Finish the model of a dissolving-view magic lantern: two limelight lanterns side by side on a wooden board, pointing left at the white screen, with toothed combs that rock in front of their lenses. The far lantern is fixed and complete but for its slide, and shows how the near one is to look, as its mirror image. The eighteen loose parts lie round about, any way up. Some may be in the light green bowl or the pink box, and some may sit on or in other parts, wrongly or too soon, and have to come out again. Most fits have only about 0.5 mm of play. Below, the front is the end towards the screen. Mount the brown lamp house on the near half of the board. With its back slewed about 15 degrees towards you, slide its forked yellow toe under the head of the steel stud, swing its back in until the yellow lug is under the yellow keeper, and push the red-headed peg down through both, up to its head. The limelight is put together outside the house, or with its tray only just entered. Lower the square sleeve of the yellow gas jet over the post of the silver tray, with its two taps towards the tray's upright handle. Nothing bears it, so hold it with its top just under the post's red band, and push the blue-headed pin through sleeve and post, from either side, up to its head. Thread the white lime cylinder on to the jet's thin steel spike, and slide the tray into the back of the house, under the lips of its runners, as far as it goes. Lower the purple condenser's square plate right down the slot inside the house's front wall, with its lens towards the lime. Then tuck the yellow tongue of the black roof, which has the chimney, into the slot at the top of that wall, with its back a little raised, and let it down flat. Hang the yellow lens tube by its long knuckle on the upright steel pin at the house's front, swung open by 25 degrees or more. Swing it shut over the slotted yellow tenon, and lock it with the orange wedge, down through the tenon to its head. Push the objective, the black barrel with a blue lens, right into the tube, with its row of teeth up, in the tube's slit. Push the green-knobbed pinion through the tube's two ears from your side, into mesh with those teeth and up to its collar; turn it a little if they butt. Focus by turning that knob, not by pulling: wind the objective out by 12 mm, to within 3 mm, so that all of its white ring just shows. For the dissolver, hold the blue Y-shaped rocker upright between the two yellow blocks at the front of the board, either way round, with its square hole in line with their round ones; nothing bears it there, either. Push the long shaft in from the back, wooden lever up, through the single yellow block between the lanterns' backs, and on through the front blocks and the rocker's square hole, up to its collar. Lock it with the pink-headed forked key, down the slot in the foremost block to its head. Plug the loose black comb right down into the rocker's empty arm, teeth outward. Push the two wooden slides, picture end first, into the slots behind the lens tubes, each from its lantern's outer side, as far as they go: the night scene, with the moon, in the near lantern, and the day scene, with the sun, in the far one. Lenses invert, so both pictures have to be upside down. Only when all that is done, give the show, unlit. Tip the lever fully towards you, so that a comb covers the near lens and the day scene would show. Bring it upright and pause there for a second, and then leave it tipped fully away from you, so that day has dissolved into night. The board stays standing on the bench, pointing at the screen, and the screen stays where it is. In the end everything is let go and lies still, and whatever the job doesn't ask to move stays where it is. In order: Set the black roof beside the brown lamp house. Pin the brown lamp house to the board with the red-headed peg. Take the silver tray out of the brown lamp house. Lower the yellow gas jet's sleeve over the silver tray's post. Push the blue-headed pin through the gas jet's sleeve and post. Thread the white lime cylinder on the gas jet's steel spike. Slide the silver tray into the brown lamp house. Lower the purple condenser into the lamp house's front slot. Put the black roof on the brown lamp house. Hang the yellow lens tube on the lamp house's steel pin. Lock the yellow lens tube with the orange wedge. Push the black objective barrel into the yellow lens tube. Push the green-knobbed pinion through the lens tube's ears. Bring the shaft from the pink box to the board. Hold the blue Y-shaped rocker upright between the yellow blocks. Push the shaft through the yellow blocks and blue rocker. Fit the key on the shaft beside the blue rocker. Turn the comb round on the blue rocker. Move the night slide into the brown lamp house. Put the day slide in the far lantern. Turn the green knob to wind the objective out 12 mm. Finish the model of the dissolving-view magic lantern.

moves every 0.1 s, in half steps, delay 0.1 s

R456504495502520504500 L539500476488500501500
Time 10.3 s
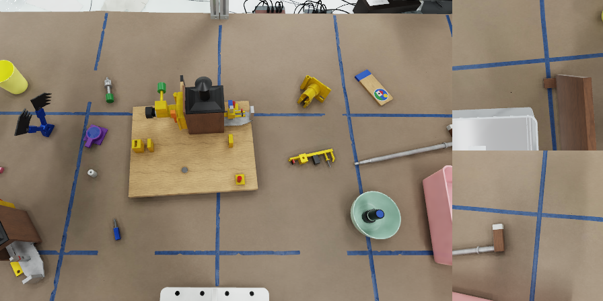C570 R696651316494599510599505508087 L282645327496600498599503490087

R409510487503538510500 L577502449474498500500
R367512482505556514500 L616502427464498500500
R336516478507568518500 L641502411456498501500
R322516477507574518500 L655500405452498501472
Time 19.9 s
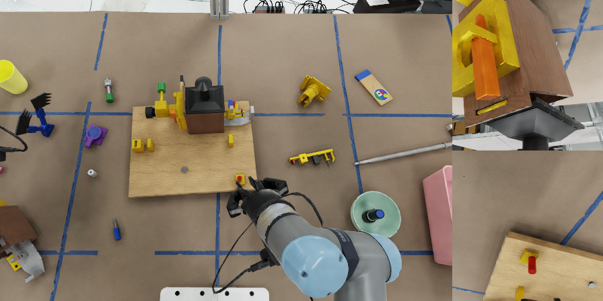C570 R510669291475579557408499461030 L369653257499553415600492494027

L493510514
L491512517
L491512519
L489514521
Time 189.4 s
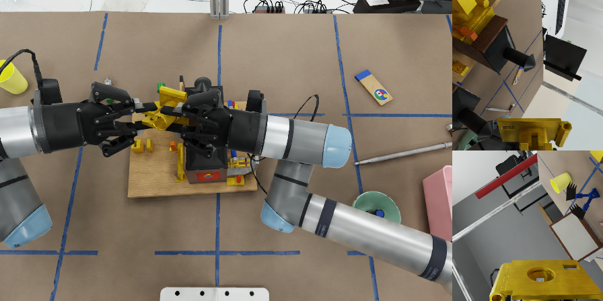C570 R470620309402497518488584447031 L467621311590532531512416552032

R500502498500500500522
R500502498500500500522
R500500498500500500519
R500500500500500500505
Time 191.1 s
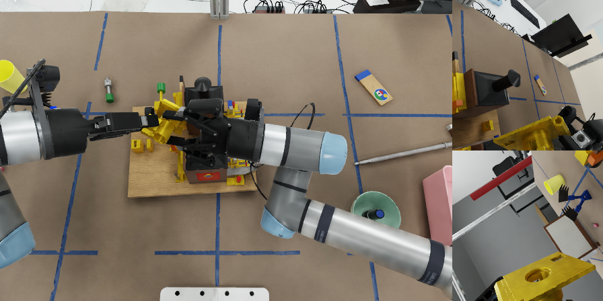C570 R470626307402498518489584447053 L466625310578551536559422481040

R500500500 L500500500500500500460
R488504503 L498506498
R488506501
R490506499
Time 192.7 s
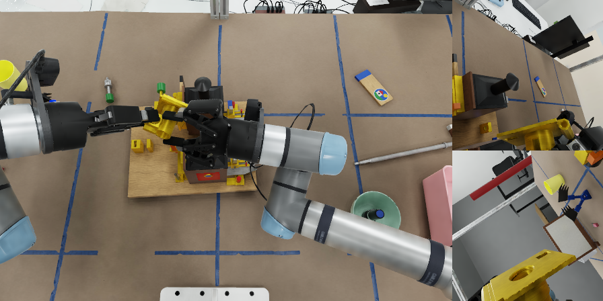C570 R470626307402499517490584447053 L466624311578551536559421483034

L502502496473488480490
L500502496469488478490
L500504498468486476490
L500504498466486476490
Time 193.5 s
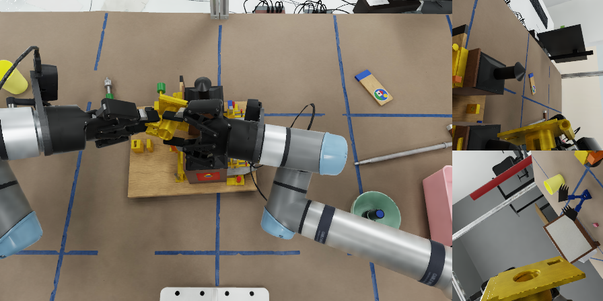C570 R470626307402499517490584447053 L466625310583545532546411507034

L500504498468488476490
L500504498468486476490
L500504496466486476490
L502504496466486476490
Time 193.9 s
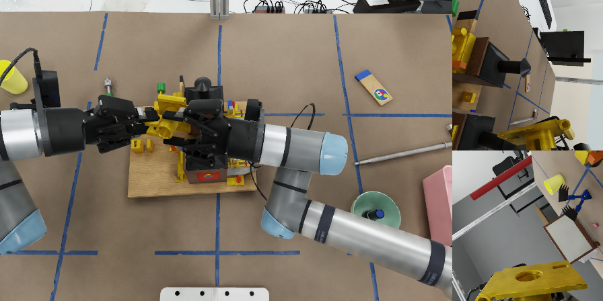C570 R470626307402499517490584447053 L467625309586541530536409521034

L502504496466486476490
L502504496466486476490
L502504496466486476490
L500504498475490481490
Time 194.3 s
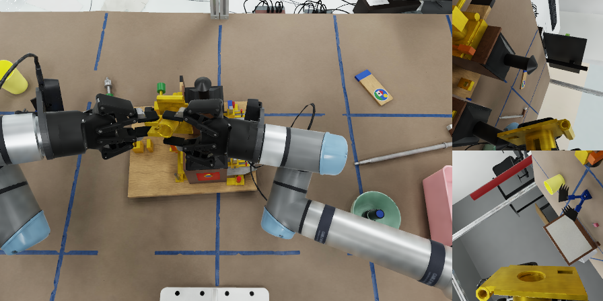C570 R470626307402499517490584447053 L467626309588536530524410538034

L500504498483494487490
L500502500490496493490
L500502500496498496490
hold
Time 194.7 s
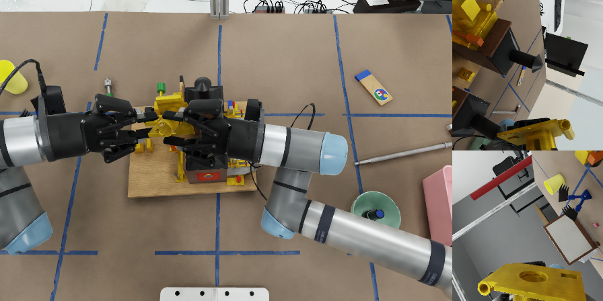C570 R470626307402499518490584447053 L467626308590533530517413546034

hold
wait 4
R502498502498496496500
R504494502493492488500
R506492502489488483500
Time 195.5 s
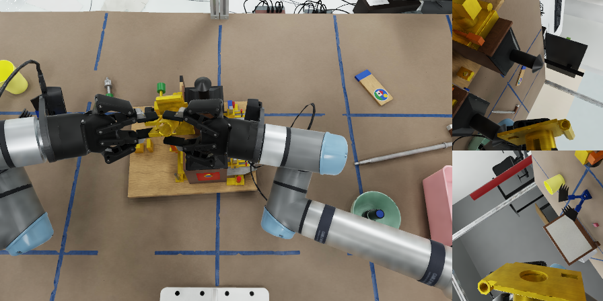C570 R470626307401499517490584447053 L467626309590532530516413546034

R508488500487486479500
R510488499485484477500
R512486499484484475500
R510490499489488481500
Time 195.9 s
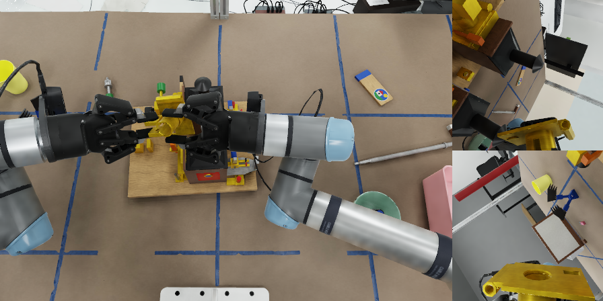C570 R470625307401508511500582442053 L467626309590532530516413546034

R508492500493492486500
R504494500496496492500
R502496500
hold
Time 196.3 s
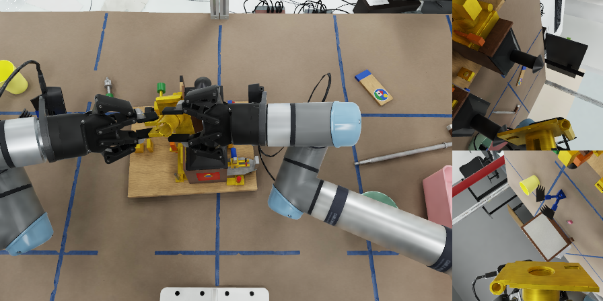C570 R471624307401515507507579439053 L467626309590533530516413546034

hold
hold
hold
hold
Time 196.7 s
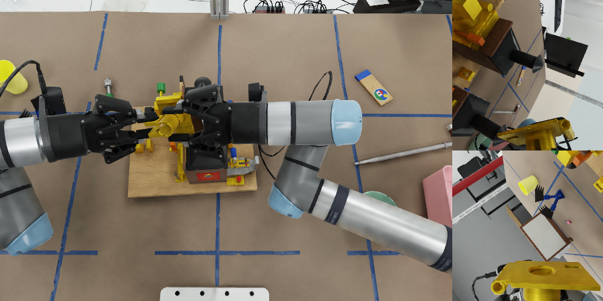C570 R471623307401516507508579439053 L467626308590533530516413546034

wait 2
R500502500500500500484
R500502498500500500484
R500502498500500500460
R500502498500500500460
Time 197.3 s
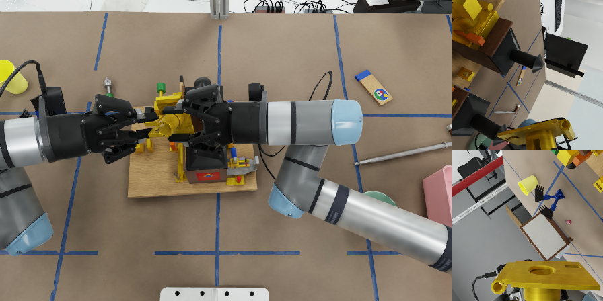C570 R471623307401516507508579439048 L467626308590533530516413546034

R500502498500500500460
R500500498500500500462
R500500498500500500469
R500500500500498500469
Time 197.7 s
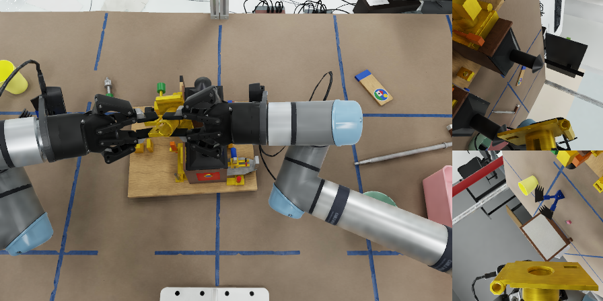C570 R472623307401516507508579439031 L467626308590532530516413546034

R500500500500498500469
hold
hold
hold
hold
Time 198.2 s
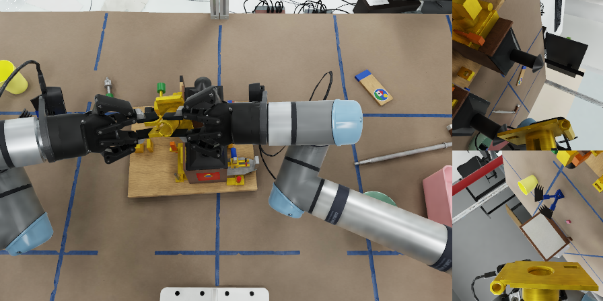C570 R472624307401516506508579439031 L467626308590533530516413546034

hold
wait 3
L498500500500500500519
L498500500500500500519
L498500500500500500519
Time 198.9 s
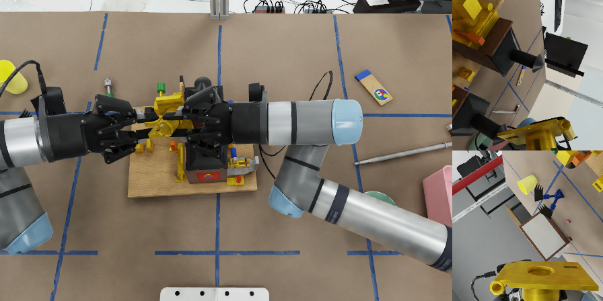C570 R472624307401516506509579439031 L467626308590533530516413546034

L498500500500500500519
L498500500500500500515
L500500500
hold
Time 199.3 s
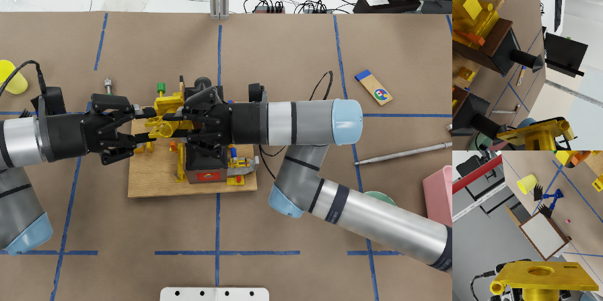C570 R472624307401516506509579439031 L467626308590532530516413546052

hold
L502498500496492496500
L504498498491486490500
L506496498487478487500
L506498496483476483500
L506496494481472481500
L506496494481472481500
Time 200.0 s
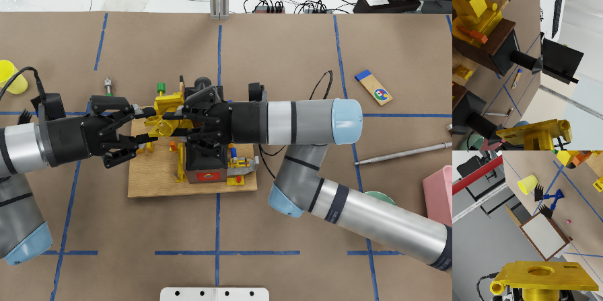C570 R472623307401516506509579439031 L467626308589530536508415551052

L506496494481472481500
L508498494481472481500
L508498494481470481500
L506498494481470481500
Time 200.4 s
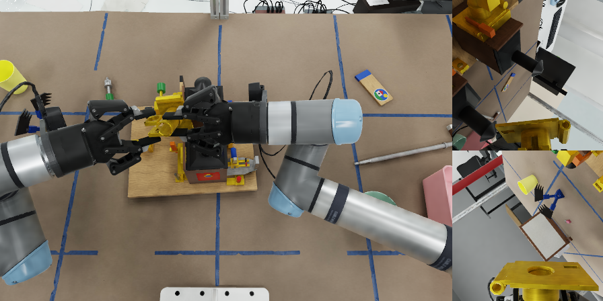C570 R472623307401516506509579439031 L468625308587526543496418557052

L504500496485478487500
L504500496489484491500
L502502498494492494460
L504502500498496498460
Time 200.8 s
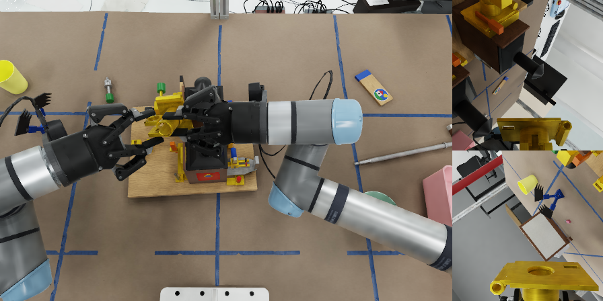C570 R472623307401516506509579439031 L468625307583523551484423562052

L502502500500498500460
hold
L502502500500500500462
L502502498500500500468
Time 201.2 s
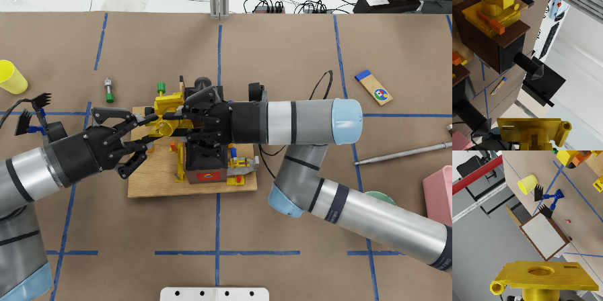C570 R472623307401516506509579439031 L468625307583523552482424562032

L502502498500500500468
L502502498500500500468
hold
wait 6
R500500500500502500522
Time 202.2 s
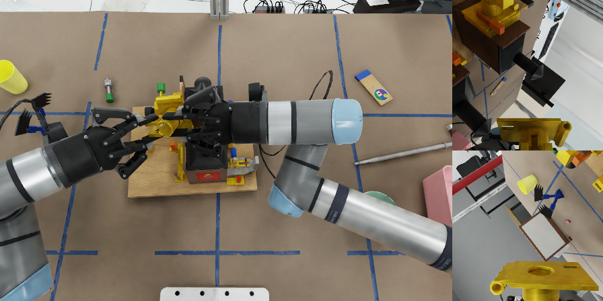C570 R472624307401516506509579439031 L468625307582523552482424562032

R500500500500502500522
R500500500500502500522
R500500500500500500522
R500500498500500500519
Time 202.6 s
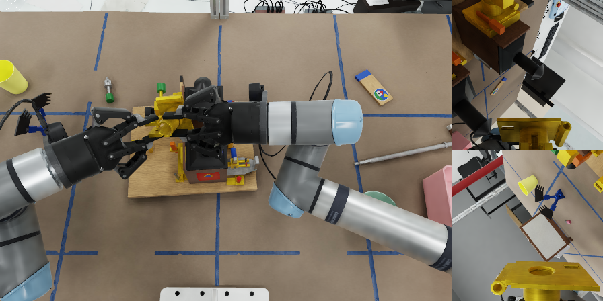C570 R472623307401516507508579439041 L469625307582523552482424562032

R500502498500500500505
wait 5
R518496499
R536494498
R554490497
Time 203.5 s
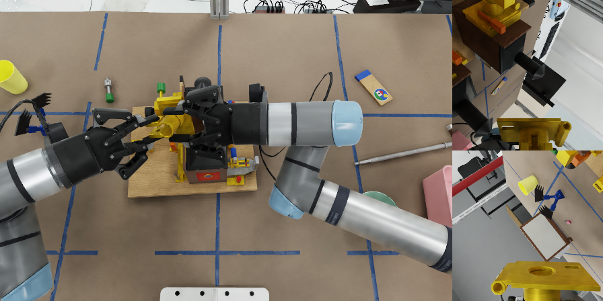C570 R472624307401516507508579439053 L469625307583523552482424562032

R566488498
R572486498
R574486498
R556488499 L494514496521510523490
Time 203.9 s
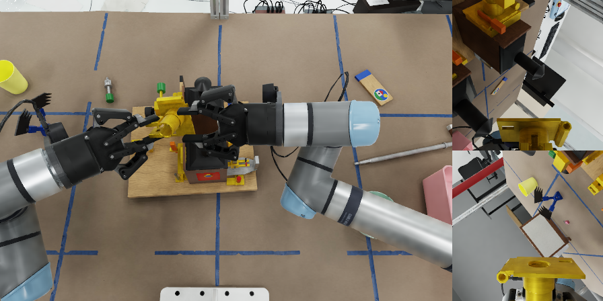C570 R479623306401516507508579439053 L469625307583523552482424562032

R538492500 L490528493543518544490
R522494501 L483540489560528565490
R512496499 L479546487573532576490
R506496500 L475550485579538583490
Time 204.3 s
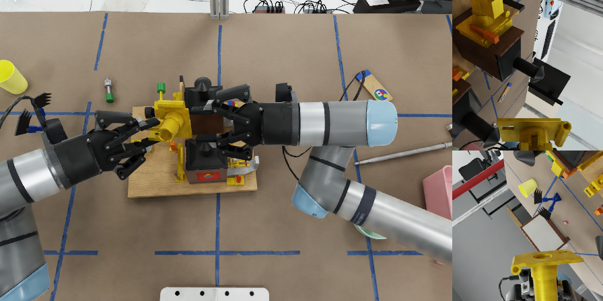C570 R484622306401516507508579439053 L468627307582527550494416555032

R504498500 L473554484583542587490
R488512507484504475500 L473554484586548589490
R473528512469510448500 L473554482586552589490
R461542514456516429500 L473558480586560591490
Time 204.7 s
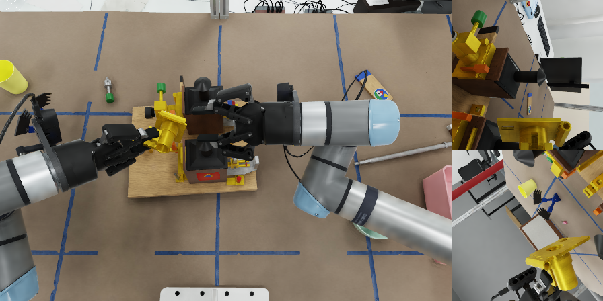C570 R484622306402518507510577438053 L465634305578540548536409517032

R455550515449520417500 L473558480586568593490
R451554515444528405471 L473558480579570587490
R447558515442534397471 L475554481573570582490
R447560515443542393471 L473552484569572580490
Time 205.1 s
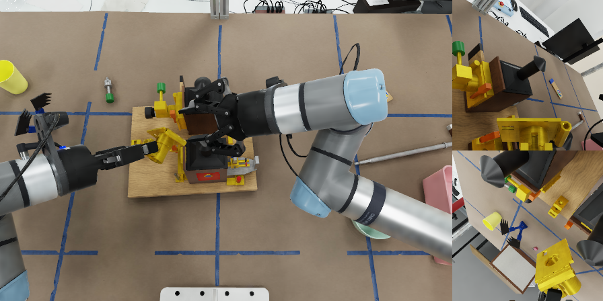C570 R479628309414551507527557422053 L462641302572552545567430474032

R447560515447550389490 L473552484569572578490
R449560515455556386482 L473552484567574578490
R449560511459560384500 L475554483565574576490
R452554509465560388500 L483558487552560563490
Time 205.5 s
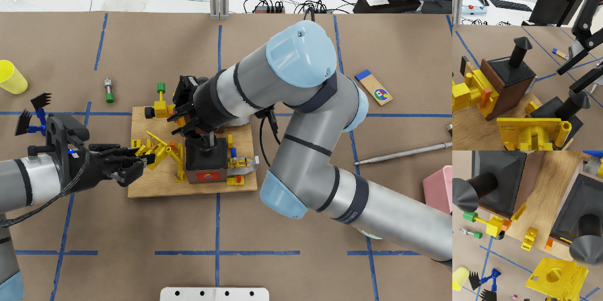C570 R472635312442581506530528409024 L459648300566563541571467437032

R458550507469558392500 L491562489541546548490
R466538502476548407500 L498548492526530530490
R474526498481540425500 L500534496515518517490
R482514497489526451500 L500522498509510510490
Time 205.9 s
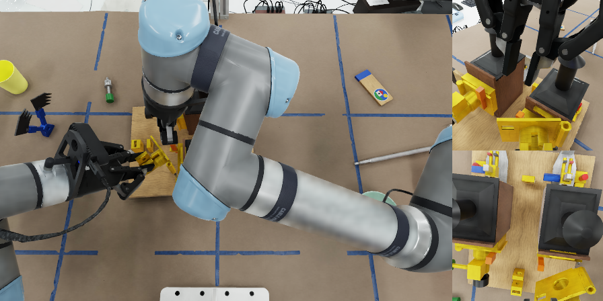C570 R467642313483598503514506401024 L457654299560569540559495420032

R488508497494516468500 L500512498504504506490
R492504496497508484500 L500506500
R494502496498504492500
R496500496
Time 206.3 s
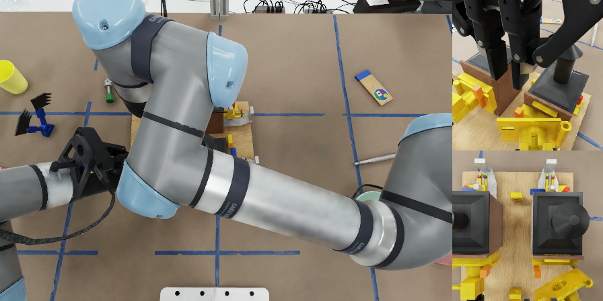C570 R466643313499600501506501400024 L457656299559570540557499418032

R496500496
R496500496
R496500498
hold
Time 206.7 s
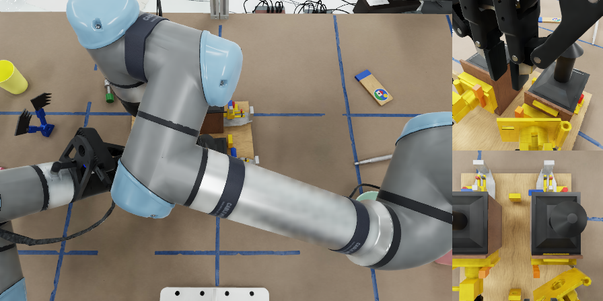C570 R465643313501600500505500400024 L457656299558571540557500418032

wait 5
L502500500
L504502500
L506502500
L506504500
L506506500
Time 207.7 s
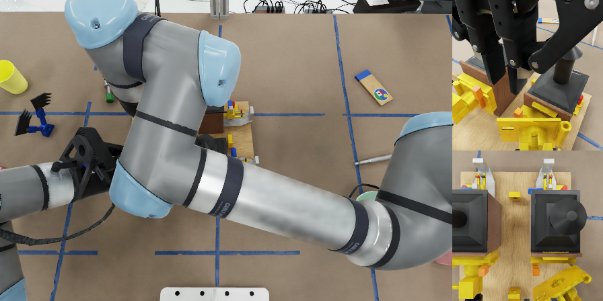C570 R465643313500600500506500400024 L458656299559570540557499418032

L504510500
L502510500
L502512500
L500512500
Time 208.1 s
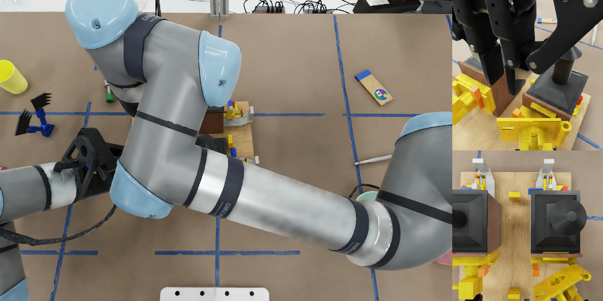C570 R465643313500600500506500400024 L458657299559570540557499418032

L500512500
L500512500
L500510500
L500510500
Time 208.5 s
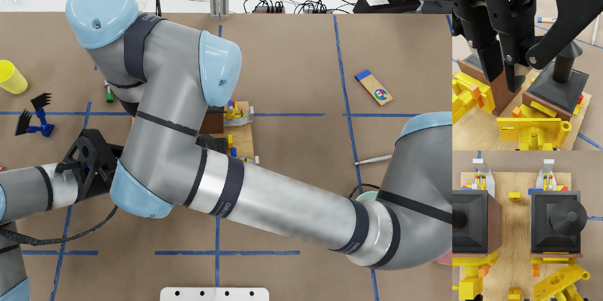C570 R465643313501600500505500400024 L458658299559570540557499418032

L500510500
L500510500
L500510500
L500510500
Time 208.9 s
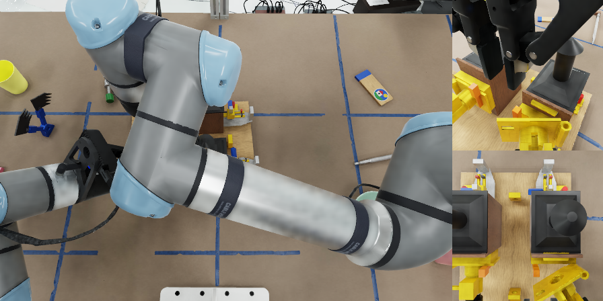C570 R465643313501600500505500400024 L458658299559570540557499418032

L500508500
L500506500
L500506500
L500504500
L500504500
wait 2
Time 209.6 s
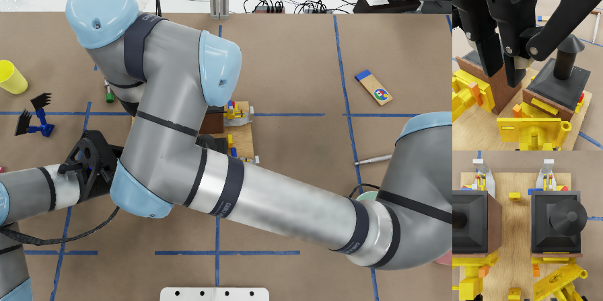C570 R465643313501600500505500400024 L458659299559570540557499418032

L500510500
L500518500
L500520500
L500522500
L500522500
L500522500
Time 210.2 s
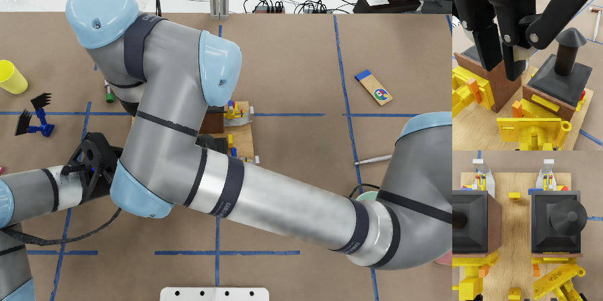C570 R465643313501600500505500400024 L458662299558570540557500418032

L500518500
L500518500
L500516500500500498490
L500516500
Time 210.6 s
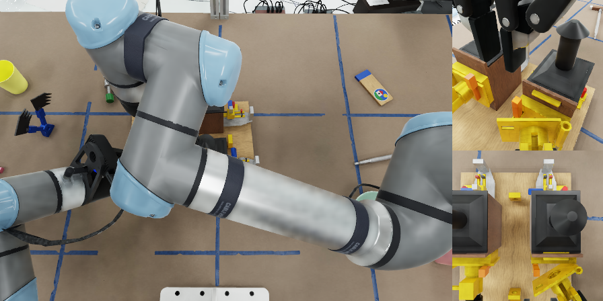C570 R465643313501600500505500400024 L458664299558570540557500418032

L500514500
L500514500
L500510500
L500510500
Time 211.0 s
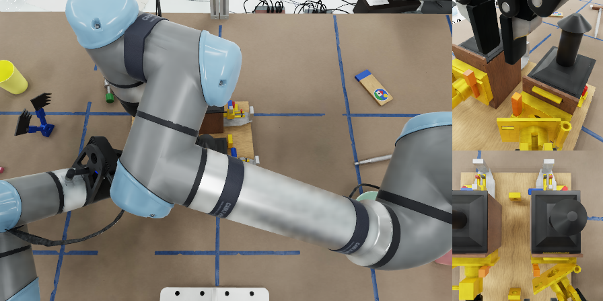C570 R465643313501600500505500400024 L458666299559570540557499418032

L500508500
L500508500
L500508500
L500508498
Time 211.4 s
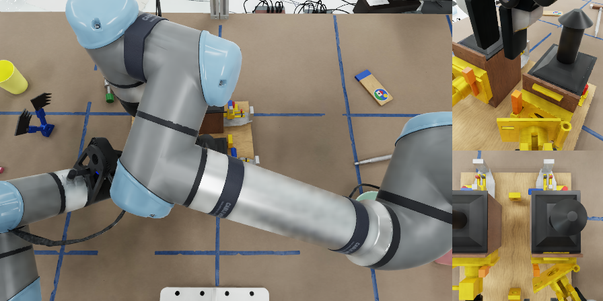C570 R465643313501600500505500400024 L458667299559570540557499418032

L500508500
L500508500
L500508500
L500506500
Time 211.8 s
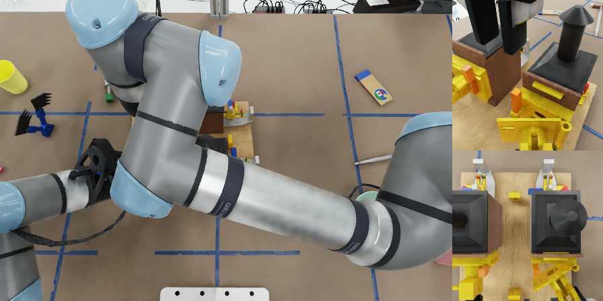C570 R465643313501600500505500400024 L458668299559570540557499418032

L500506500
L500506500
L500506500
L500508500
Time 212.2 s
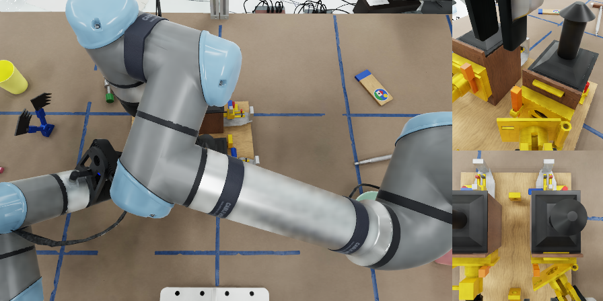C570 R465643313501600500505500400024 L458669299559570540557499418032

L500506500
L500504500
hold
hold
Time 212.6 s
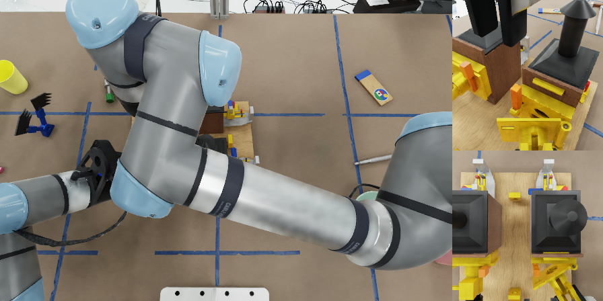C570 R465643313501600500505500400024 L458670299559570540557499418032

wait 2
R506528500
R510556499
R516582499498500502500
R522604501
R522604501498500504500
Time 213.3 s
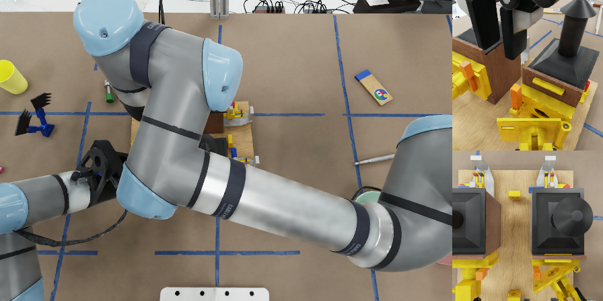C570 R465648313500600500506500400024 L458670299559570540557499418032

R520600499
R516586499
R512574497
R508556498
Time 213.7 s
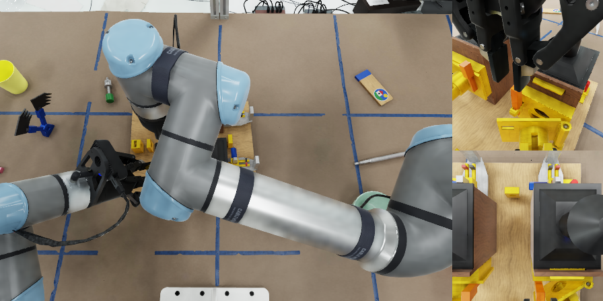C570 R467659313498600499506499400024 L458670299559570540557499418032

R506540500
R504530500
R504522500
R504516500
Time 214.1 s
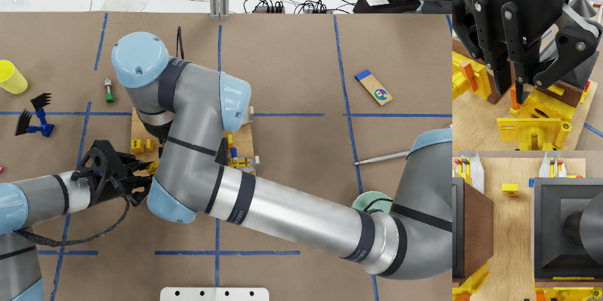C570 R467664313498600499506499400024 L458670299559570540557499418032

R504512498
R506510498498500498476
R506508498498500498476
R504508500498500498476
